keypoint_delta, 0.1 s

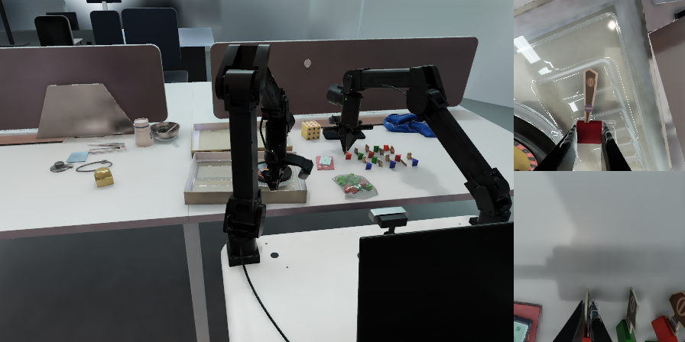R 304 535 1125, 0 100 1, 99 0 15, 7. L 50 534 872, 0 100 -1, -31 -1 -95, 23. Camera 559, 0 48 88, 100 0 0

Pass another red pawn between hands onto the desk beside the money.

R501501502480500497514500502 L500500500505501515495500485
